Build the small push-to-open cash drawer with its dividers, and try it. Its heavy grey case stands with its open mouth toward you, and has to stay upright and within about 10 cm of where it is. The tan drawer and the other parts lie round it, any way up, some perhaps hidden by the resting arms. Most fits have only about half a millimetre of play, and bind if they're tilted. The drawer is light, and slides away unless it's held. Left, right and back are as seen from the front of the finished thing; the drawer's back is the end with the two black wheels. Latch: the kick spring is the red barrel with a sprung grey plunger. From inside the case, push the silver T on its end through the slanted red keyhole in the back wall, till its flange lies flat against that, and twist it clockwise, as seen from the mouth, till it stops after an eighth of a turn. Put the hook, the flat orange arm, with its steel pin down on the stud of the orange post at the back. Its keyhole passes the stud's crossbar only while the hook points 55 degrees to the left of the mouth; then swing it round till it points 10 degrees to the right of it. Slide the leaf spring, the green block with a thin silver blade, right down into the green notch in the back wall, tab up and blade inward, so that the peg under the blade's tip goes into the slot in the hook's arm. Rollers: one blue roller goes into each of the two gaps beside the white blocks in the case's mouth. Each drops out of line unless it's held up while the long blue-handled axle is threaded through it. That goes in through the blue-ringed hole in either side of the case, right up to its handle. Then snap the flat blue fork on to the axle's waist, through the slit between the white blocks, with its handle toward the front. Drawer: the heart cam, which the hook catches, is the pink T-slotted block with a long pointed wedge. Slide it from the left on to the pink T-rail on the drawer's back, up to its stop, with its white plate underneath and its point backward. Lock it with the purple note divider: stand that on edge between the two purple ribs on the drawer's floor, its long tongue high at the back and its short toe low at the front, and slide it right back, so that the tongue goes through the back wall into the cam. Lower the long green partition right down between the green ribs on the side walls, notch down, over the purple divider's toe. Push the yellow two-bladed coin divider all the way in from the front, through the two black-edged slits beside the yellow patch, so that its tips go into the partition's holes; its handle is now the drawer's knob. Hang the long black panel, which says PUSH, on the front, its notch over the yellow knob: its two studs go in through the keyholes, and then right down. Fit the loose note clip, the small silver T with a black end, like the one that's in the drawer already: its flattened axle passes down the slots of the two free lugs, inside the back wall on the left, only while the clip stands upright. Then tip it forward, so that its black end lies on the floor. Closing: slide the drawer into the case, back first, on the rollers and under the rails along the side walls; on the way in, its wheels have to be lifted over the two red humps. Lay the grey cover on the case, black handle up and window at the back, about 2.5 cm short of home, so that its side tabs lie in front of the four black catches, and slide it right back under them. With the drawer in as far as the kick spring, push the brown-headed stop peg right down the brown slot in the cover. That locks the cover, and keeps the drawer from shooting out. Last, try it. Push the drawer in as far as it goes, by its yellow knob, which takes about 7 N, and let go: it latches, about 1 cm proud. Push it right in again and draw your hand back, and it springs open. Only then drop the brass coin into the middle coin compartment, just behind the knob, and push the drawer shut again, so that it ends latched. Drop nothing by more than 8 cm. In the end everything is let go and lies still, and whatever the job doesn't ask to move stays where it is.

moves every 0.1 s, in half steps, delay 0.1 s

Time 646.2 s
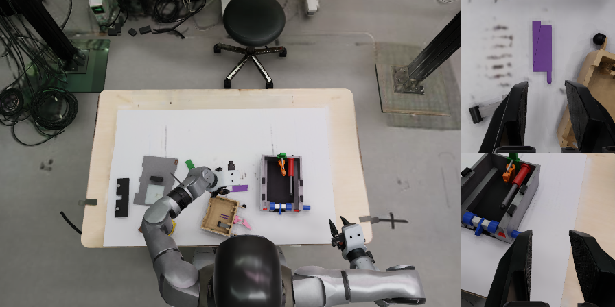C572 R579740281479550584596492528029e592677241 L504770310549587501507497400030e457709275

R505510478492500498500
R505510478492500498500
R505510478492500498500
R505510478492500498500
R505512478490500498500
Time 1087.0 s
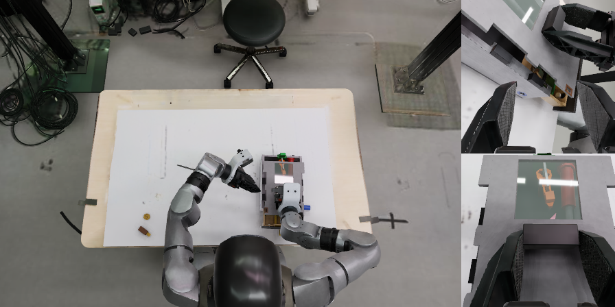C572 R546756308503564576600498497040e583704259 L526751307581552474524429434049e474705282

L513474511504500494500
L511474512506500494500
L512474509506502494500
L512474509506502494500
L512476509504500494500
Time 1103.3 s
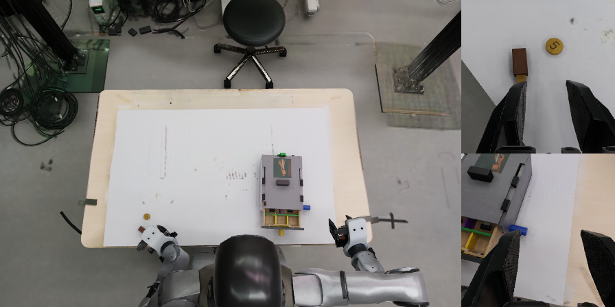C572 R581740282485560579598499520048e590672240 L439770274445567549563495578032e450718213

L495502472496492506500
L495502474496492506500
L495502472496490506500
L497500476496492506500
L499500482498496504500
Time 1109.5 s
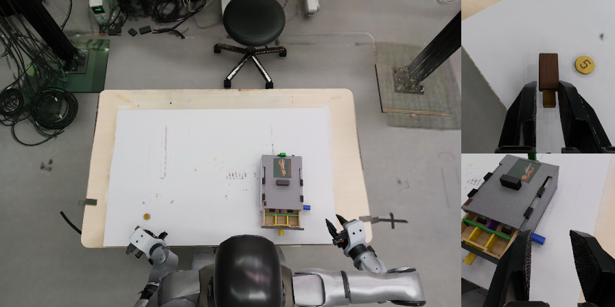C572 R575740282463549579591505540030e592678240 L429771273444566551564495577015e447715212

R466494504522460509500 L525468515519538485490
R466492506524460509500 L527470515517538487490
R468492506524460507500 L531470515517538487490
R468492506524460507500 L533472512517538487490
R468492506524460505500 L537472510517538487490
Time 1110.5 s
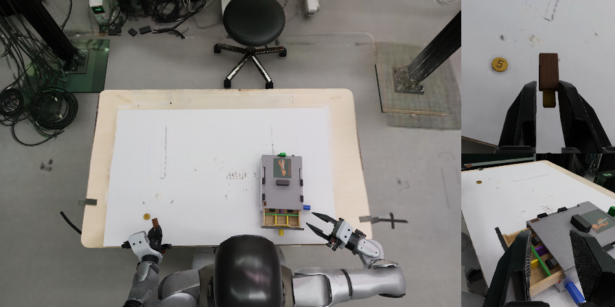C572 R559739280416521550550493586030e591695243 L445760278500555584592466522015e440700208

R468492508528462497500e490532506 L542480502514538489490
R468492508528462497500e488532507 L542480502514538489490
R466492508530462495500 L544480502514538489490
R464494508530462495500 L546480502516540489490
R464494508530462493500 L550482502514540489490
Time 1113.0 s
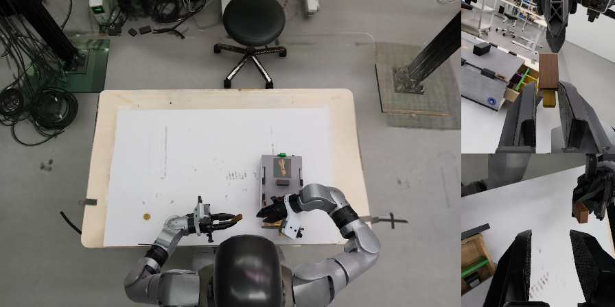C572 R525740280426563475433433531030e583704260 L509743280599497512510463408015e445722238

R479482513514496501500 L522498501502508498490
R481480513514496501500 L518498503502508498490
R483480513512496503500 L516496503502506496490
R483480513512496503500 L516496503502506498490
R483480513512496503500 L516496503502506498490
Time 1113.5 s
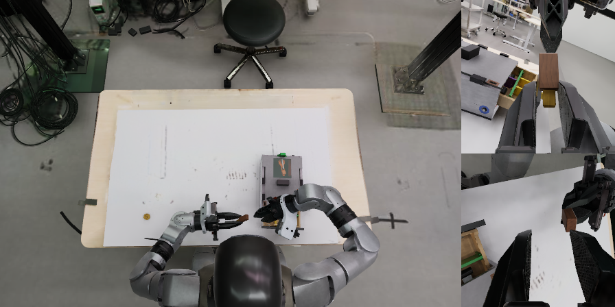C572 R523740280429567476429434526030e583704261 L513743280600496505504464407015e448724241

R480480511512496503500 L516496503504506498490
R482480511510498506500 L510496504
R485482513508498506500 L506496504
R487480513508498506500 L504494504
R489482513506498506500 L502494504
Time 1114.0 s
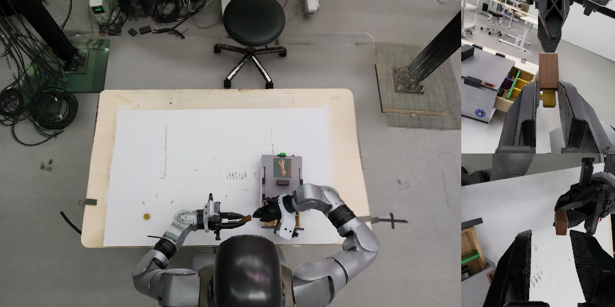C572 R522740280430568477428434523030e582704261 L515744280600496502501465406015e449725242

R488482511506500506500 L502492504
R488482511506500506500 L502492506
R488482511506500506500 L502492506
R488482511506500506500 L502492506
R488482511506500506500 L502492506
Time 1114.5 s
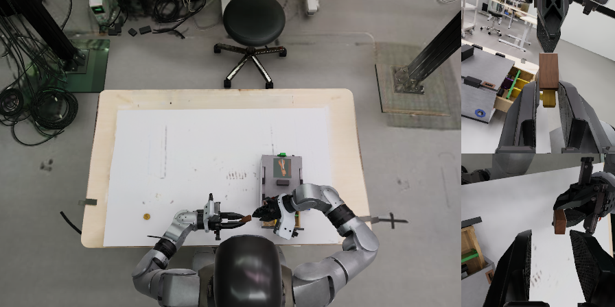C572 R522740280431568477428434522030e582704261 L515744280600496502501465406015e449725242

R488482511506498506500 L502492506
R488482511506498506500 L502492506
R490482510506500506500 L502494504
R488482509506500508500 L502496502
R488482509506498508500 L502496502
R488482511506498506500
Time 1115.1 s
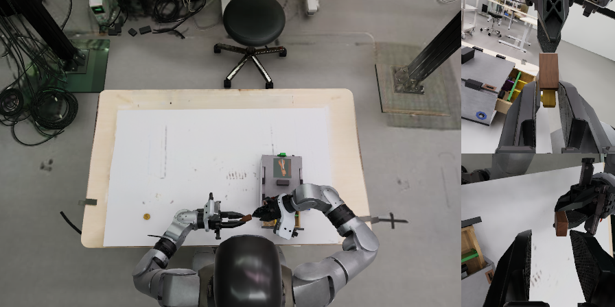C572 R522740280431568477428434522030e582704261 L515743280600495502500466406015e449725242

R488482511506498506500
R488482511506500506500
R488482511506500506500
R488482511506500506500
R488482509504500506500
R488482509504500508500
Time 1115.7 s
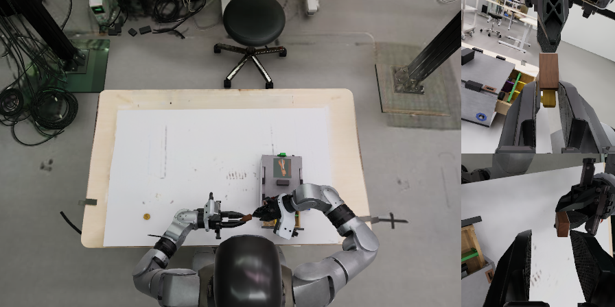C572 R522740281431569477428434522030e582704261 L515743281600495502500466406015e449725242

R488482509506500508500
R482480511506500510500
R479478511507500512500
R475474513507500514500
R477474513507500514500
R481478513506500510500
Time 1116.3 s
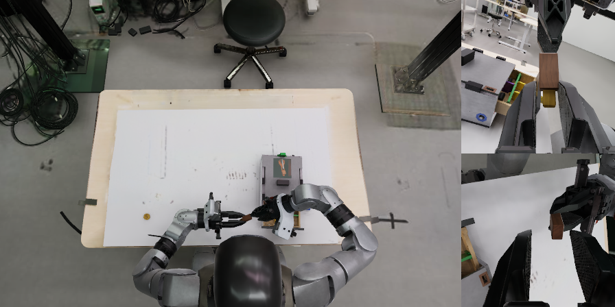C572 R521740281429566478430432522030e582704261 L516743281600495502500466406015e449725242

R485480513506500508500
R486482511506500506500
R489482513506500506500
R488480511506500506500
R488480511506498508500
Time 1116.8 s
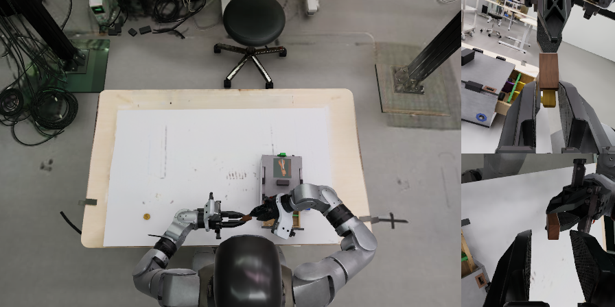C572 R520739281428566478431432523030e582705261 L516743281600495502500466406015e449725242

R488480511506498508500
R488480511506498508500
R486480511506500506500
R486480511506500506500
R490484508504500506500
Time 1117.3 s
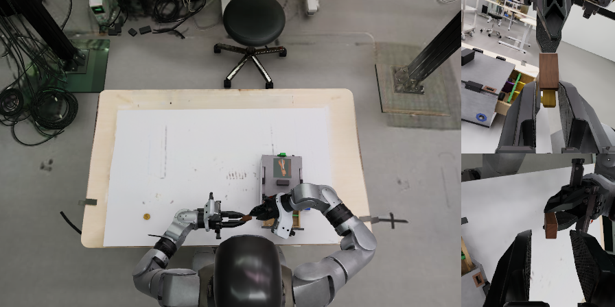C572 R520739281428565478431431522030e582705262 L516743281600495502500466406015e449725242

R492486506504500506500
R492486506504500506500
R492486506504500506500
R492488506
R492488506
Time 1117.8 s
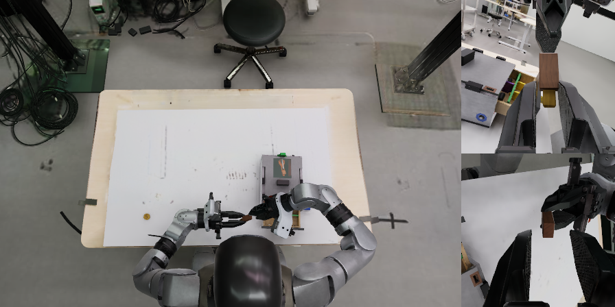C572 R519738281427565478432430522030e581705262 L516743281600495502500466406015e449725242

R492488506
R492488506
R492488506
R492488504
R492488504
R492488506
R494488506
R494488506
R486498503
R480506499502500502500
R476510497
R484502501
R484502499
R484502499
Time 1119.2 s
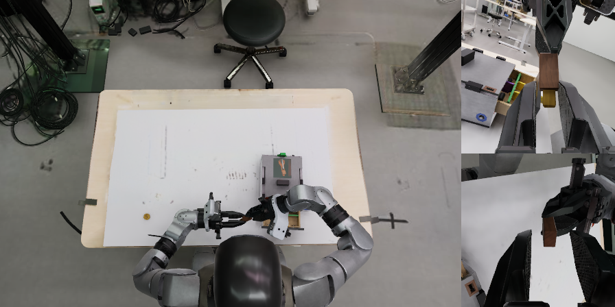C572 R517741281427565479431431522030e580707262 L516743281600495502500466406015e449725242

R482504499
R486500501
R484500501
R484500499
R484500499
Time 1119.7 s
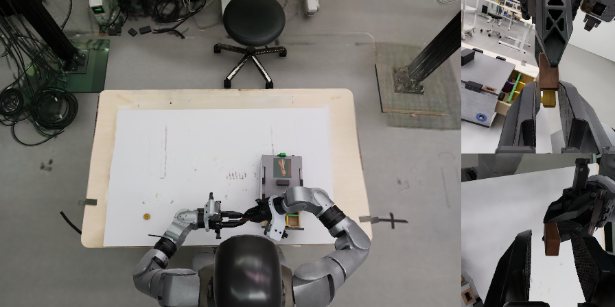C572 R515743280427565479431431521030e579708262 L516743281600495502500466406015e449725242

R488496501
R490492502
R492490502
R492490502
R492490502
R492490502
R492490502
R492492502
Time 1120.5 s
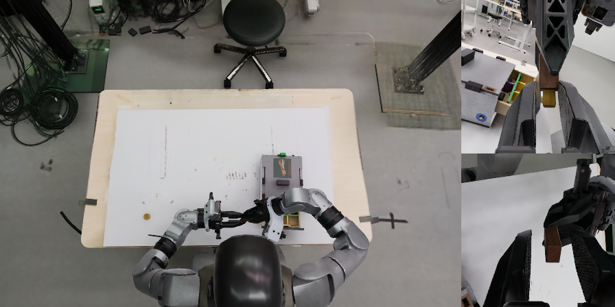C572 R514744280427565479431431521030e579709262 L516743281600495502500466406015e449725242

R494492504
R496494502
R498496502
R498496502
R498496502
R498496502
R498496502
R498496502
R498496502
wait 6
R502502500498502498500
R504504500
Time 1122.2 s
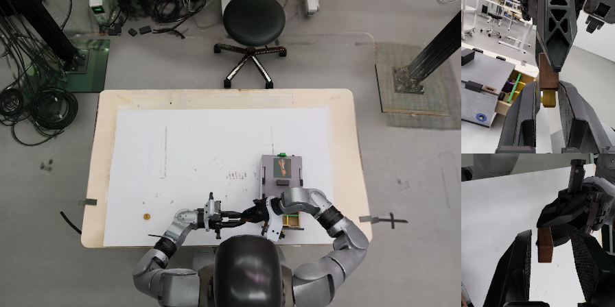C572 R513743280426564479432430521030e578709262 L516743281600495502500466406015e449725242

R504506498
R506508496498502496500
R506506496
R506506498
R506506498
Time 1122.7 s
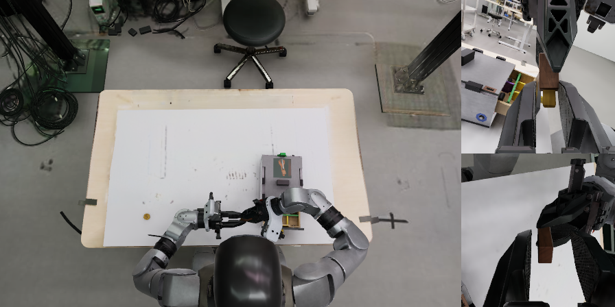C572 R513743280427565479432430522030e579709262 L516743281600495502500466406015e449725242

R504506498
R504506498
R504506498
R504506498
R504506498
R504506498
R504504498
R504504500
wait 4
R502502500500500500470
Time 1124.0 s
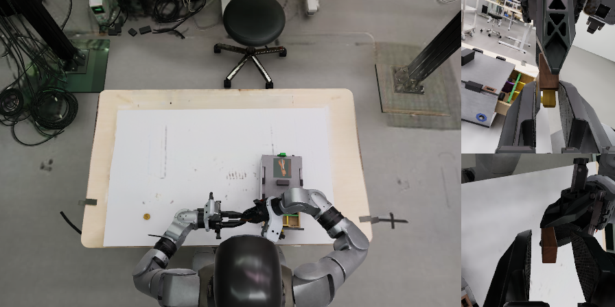C572 R514743280427565479432431523030e579709261 L516743281600495502500466406015e449725242

R500500500500500500470
R500500500500500500484
R500500500500500500491
R500500500500500500491
R500500500500500500491
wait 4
L500500500500500500514
L500500500500500500509
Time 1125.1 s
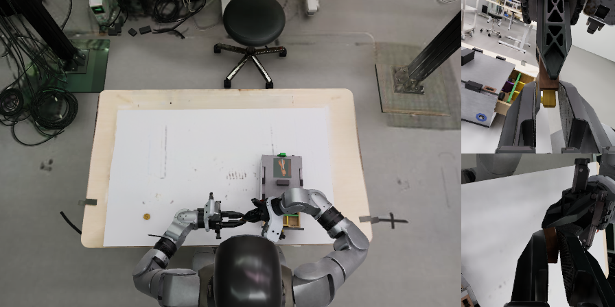C572 R514744280427565479431431523009e579709261 L516743281600495502500466406016e449725242

L500500500500500500507
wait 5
L492500498
L486502499
L482500499
L484502501
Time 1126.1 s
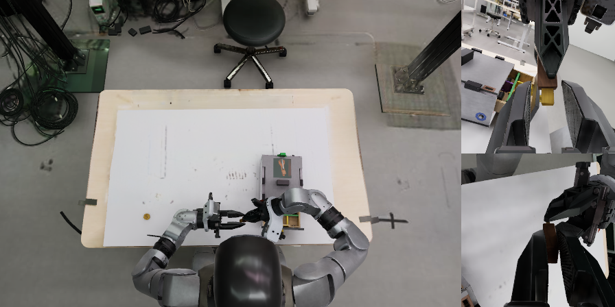C572 R514744280427565479431431523009e579709261 L515743280600495501500466406024e449725242

L486502501
L486502501
L482504501
L482504501
L486502503
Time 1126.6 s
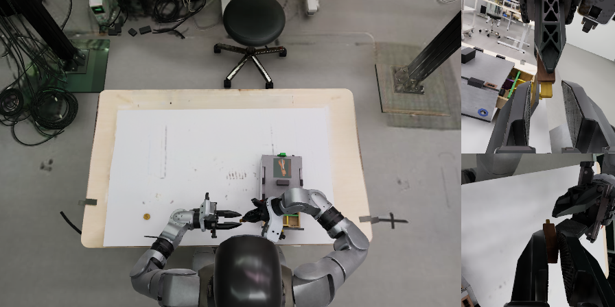C572 R514744280427565479431431523009e579709261 L512743280600495501499466406024e448724242

L490502502
L494502502
L494502500
L496502500
L496502500
L496502502
L496502502
L496502500
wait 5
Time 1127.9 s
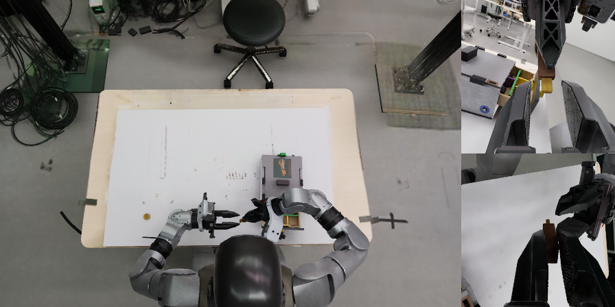C572 R514744280427565479431431523010e579709261 L511743280600495502500466406024e448724242

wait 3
R528494493503498488491 L492512506496498504500
R557486485509496476491 L484522511494496508500
R551484484507496480491 L484522511494496508500
R537488484507496482491 L509534520491494514500
R536494492507496478491 L533548528485492519500
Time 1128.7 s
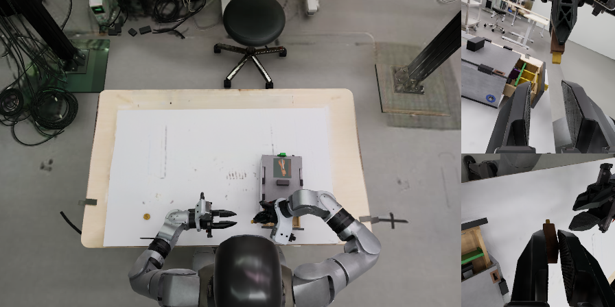C572 R522742278436575482423439519010e584703259 L509746282600499505504463407024e448724242

R534496494507498478491 L537550526485492521500
R530498501507498478491 L541556522483494523500
R528500505509498476491 L543562526483492525500
R526500507509498478491 L541554524485494521500
R524506509509498474491 L520536509491496514500
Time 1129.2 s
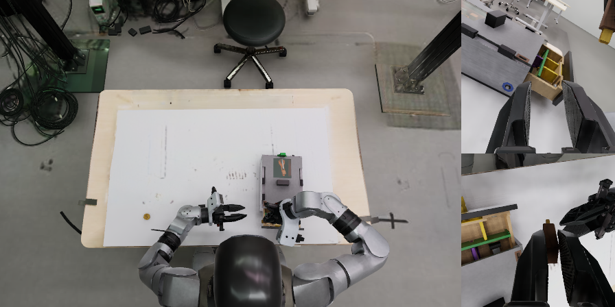C572 R530741279451586487413453513010e586699259 L517756288599513511516455412024e452726247

R527512515510496467491 L506518502496500508500
R525516525512496461491 L504506498
R519520527512496459491 L504504498
R512526535512498459491 L504502498
R506532540514498459491e464496552 L504502498
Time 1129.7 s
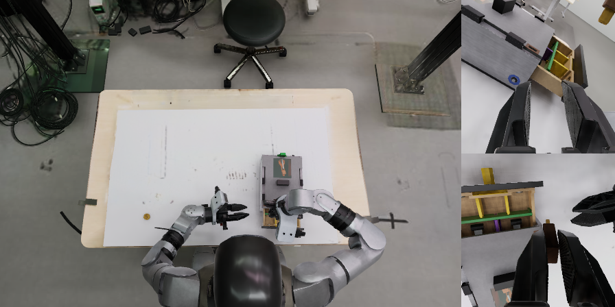C572 R534743284474596494404474506010e583698264 L518760289598518512519453414024e454727248

R500534542512500463491e460492552 L504500498
R498534538509500470491 L504500498
R495536526503502478491 L504500498
R497526526505502482491 L504500500
R499518522505502486491e477484525 L504502498
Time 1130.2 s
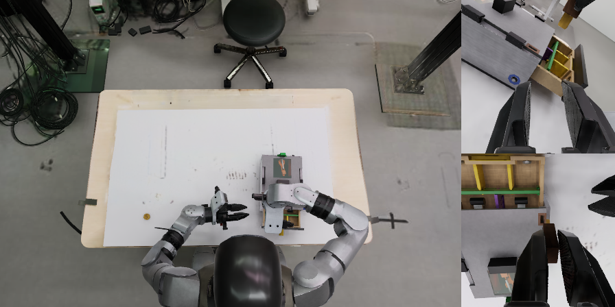C572 R532748291493600500400493503010e575698273 L518760289598518512519453414024e454727248

R501516516504500490491e485478521 L504502498
R506520506500502492491 L504500500
R504522500 L504500500
R498516504 L504500498
R500516504 L504500498
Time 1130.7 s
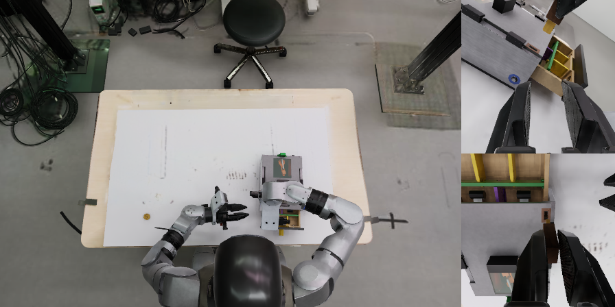C572 R532751294499600501400499504010e572696276 L518760289598518512519453414024e454727248

R500516504e496490506 L506500498
R500514502e496488508 L504500500
R502510502 L504500500
R504506502 L504500498
R504502504 L504500498
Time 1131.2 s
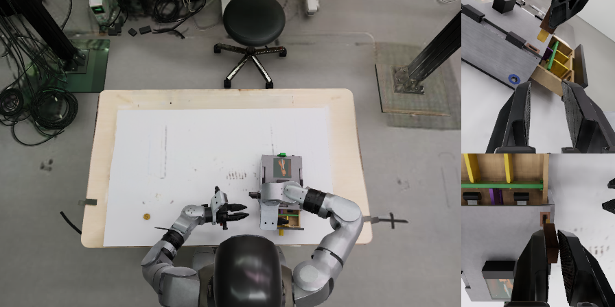C572 R531754294500600501400499503010e572695277 L518760289598518512519453414024e454727248

R502500504 L504500500
R502500504 L504500500
R500500504 L504500500
R502500504 L504500498
R500500504 L504500498
R500500504 L504500500
R502500504 L504500500
R500500504 L504500500
R500500504 L504502500
R502500504 L504502500
R502500504 L504502498
R500500504 L504498498
R500500504 L504498498
